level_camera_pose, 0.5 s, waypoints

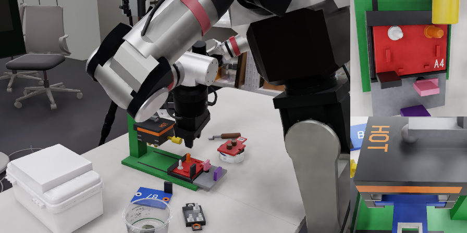R -2 448 1075, -44 58 -68, -84 0 54, 40. L 52 432 861, 7 95 31, 52 -30 80, 32. Camera 590, 0 39 92, 100 0 0
R499612519456558432416500554040 L513608465507595531552470580032

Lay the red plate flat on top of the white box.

R500612519456558432416500554040 L514614466494596529554479581033
